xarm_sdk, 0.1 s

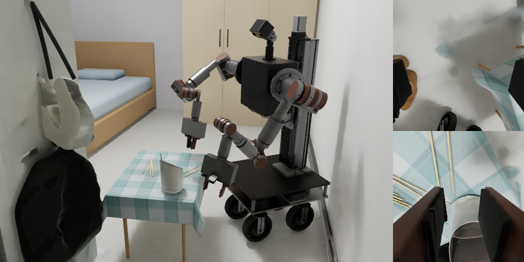R 409 1 187, 19 9 -98, -40 92 1, 25. L 460 444 160, 24 0 -97, 60 -78 15, 72. Camera 988 1678 923, -32 -88 -34, -94 34 0
right.set_servo_cartesian([409.5, 1.2, 187.3, 179.3, 12.1, -156.8])
right.set_gripper_position(292)
left.set_servo_cartesian([460.2, 444.2, 159.7, 171.1, -11.0, 39.4])
left.set_gripper_position(849)

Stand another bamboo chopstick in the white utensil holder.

right.set_servo_cartesian([379.2, -20.9, 131.5, 179.6, 0.6, -155.3])
right.set_gripper_position(354)
left.set_servo_cartesian([460.1, 444.4, 159.7, 171.1, -11.1, 39.4])
